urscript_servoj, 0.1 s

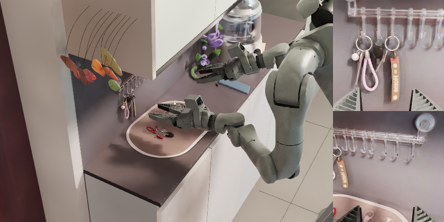R joints -96 -52 10 -136 46 -16 -12, 480 -217 192, 87 29 -41, 31 -95 0, 59. L joints 59 6 43 -91 -6 -3 43, 557 3 126, 98 2 -18, 2 -100 1, 59. Camera -296 1349 1327, 41 -68 -60, -86 -51 0
servoj([-1.6835, -0.9055, 0.1661, -2.3662, 0.8106, -0.2730, -0.2147]) # right
rq_move(129) # right
servoj([1.0340, 0.1107, 0.7493, -1.5898, -0.0981, -0.0553, 0.7557]) # left
rq_move(129) # left

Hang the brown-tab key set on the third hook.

rq_move(127) # right
servoj([1.0471, 0.1163, 0.7437, -1.6030, -0.0803, -0.0485, 0.7457]) # left
rq_move(127) # left
